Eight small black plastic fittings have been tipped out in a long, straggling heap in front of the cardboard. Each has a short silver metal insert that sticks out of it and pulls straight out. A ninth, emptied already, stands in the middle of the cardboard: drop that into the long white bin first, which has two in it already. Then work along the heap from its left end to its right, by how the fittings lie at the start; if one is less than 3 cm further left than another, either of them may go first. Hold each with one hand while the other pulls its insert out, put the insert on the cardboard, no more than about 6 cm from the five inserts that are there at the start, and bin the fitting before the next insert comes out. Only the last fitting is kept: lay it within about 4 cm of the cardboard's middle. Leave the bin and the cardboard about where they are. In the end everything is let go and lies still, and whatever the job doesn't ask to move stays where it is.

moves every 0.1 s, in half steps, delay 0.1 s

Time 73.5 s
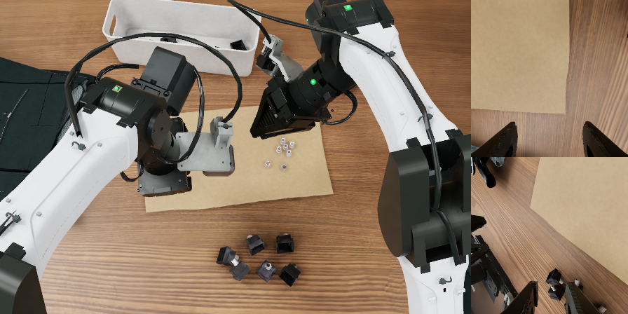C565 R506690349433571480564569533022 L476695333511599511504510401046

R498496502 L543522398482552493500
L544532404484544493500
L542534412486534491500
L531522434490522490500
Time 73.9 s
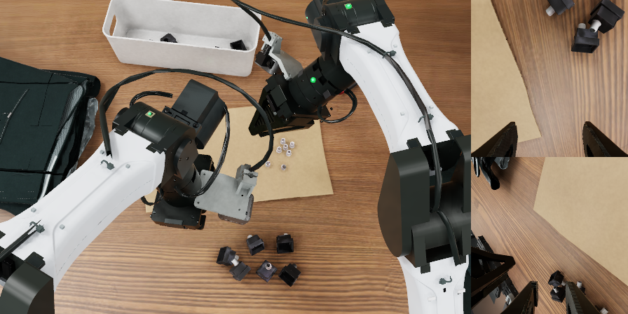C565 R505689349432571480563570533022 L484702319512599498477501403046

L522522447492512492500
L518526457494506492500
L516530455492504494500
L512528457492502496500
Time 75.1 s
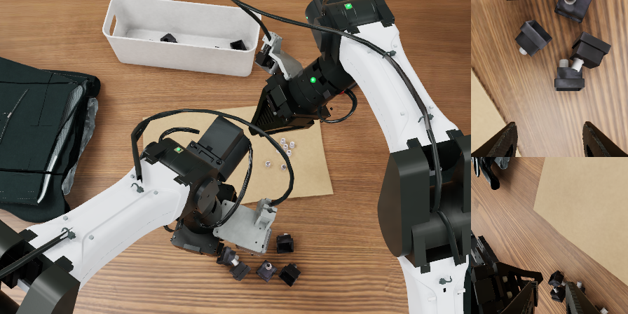C565 R505689349432571480563570533022 L489711315515599499470504405046

L498516466488498499500
L498512466488500499500
L499512468488500499500
L499512468488500499500
L499510468488500499500
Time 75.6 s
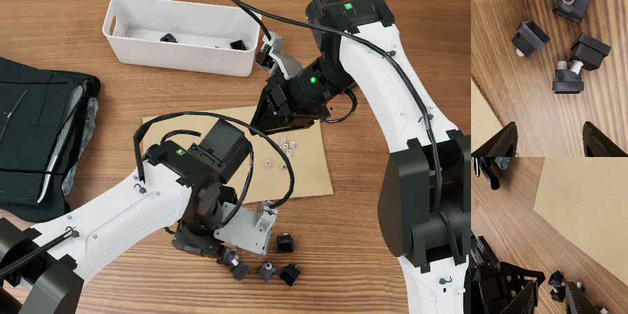C565 R505689349432571480563570533022 L489712315515599498471503404046

L499508472490498498500
L499504482494498498500
L500500490
L500496496
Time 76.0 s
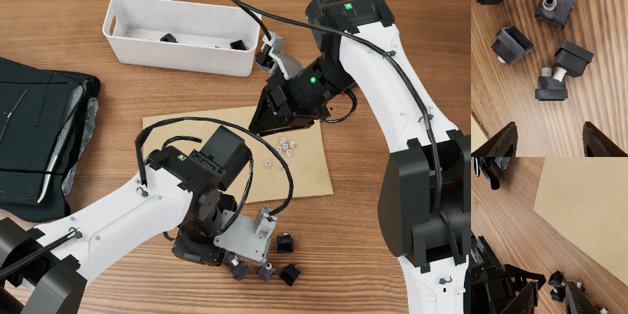C565 R505689349432571480563570533022 L489714311515599494471499404046

L500496500
L500496500
L500496500
L500494502
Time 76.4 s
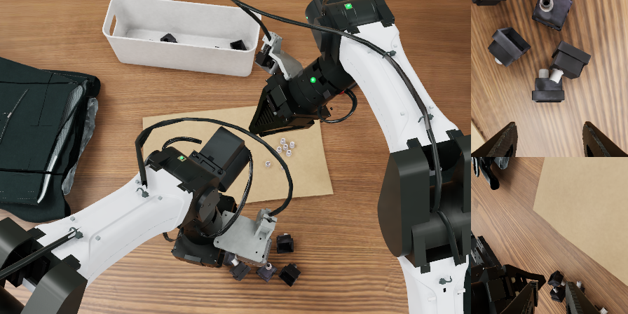C565 R505689349432571480563570533022 L489714311515599493471498404046

L500494502
L500494504
L500494504
L500494504
L500496504
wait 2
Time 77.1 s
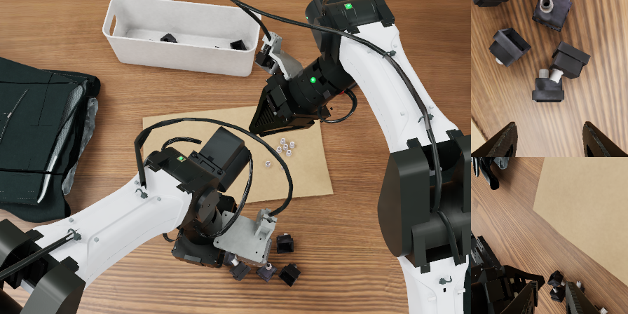C565 R505689349432571480563570533022 L490713311516599494471499404046

hold
L504506502502500506500
L508512502504500510500
L508520504507500522500
L504526508509498530500
L503532514509496528500
L501534516507494524500
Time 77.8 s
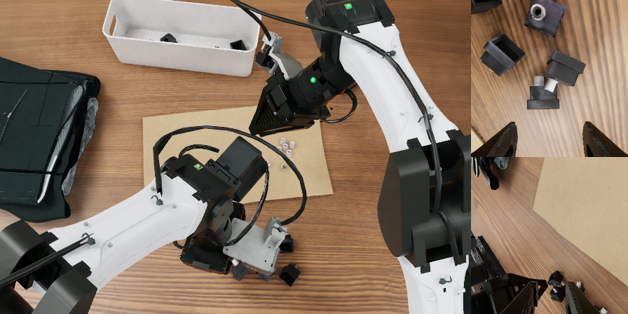C565 R505689349432571480563570533022 L491715309506600497469499405046

L499534518505494516500
L503532518504496510500
L503530514504498508500
L503526512502498506500
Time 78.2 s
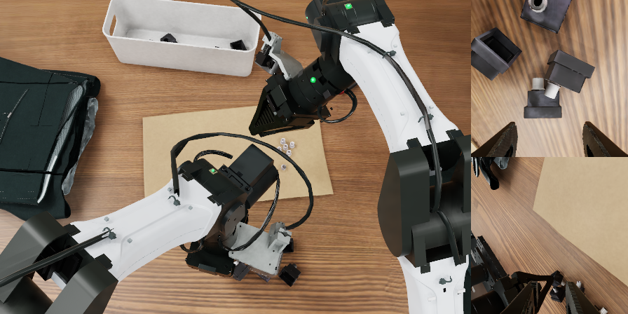C565 R505689349432571480563570533022 L491718310502600499471499404046

L498530506500498506500
L498534504498498506500
L496538502498498508500
L492538498496498508500
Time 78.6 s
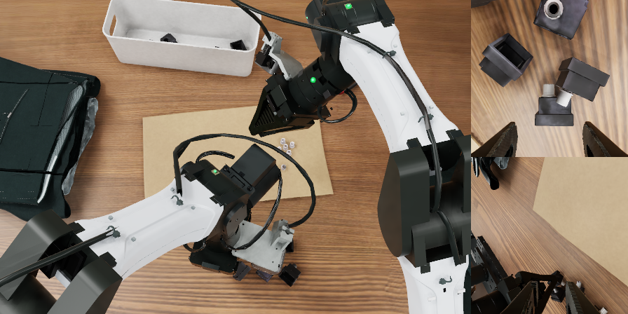C565 R505689349432571480563570533022 L492719311503600500471501404046

L490532498496500508500
L490528496496500508500
L490528496496500508500
L490528496496500508500
L490528496496500508500
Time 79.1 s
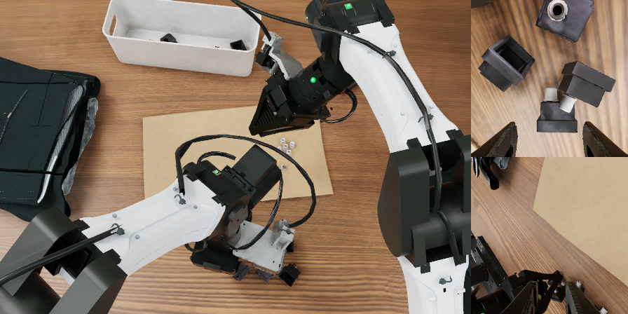C565 R505689349432571480563570533022 L492721312503600500472501404046

L490522496498500508500
L494510498
L498504500
hold
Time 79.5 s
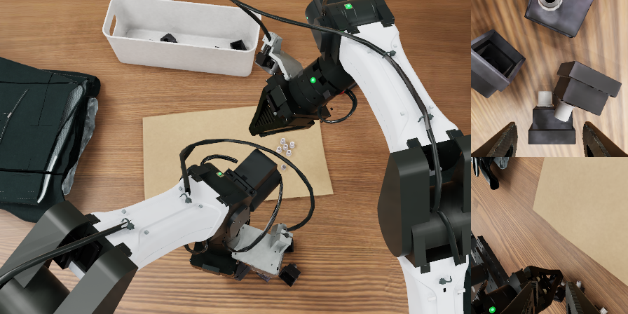C565 R505689349432571480563570533022 L491724311499600499471499404046

hold
hold
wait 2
L500500500498500500460
L500500500498500500460
